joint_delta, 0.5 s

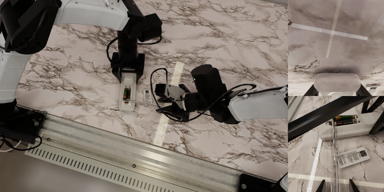R joints 52 110 40 22 -35 -29, 170 -32 18, -11 79 -60, 99 10 -4, 33. L joints -46 129 94 -66 18 -57, 230 94 15, -33 -9 -94, 23 -97 2, 51. Camera -101 -39 701, 39 9 -92, 28 -96 2

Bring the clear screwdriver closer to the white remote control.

R505524501528498493501 L499508499488494503479
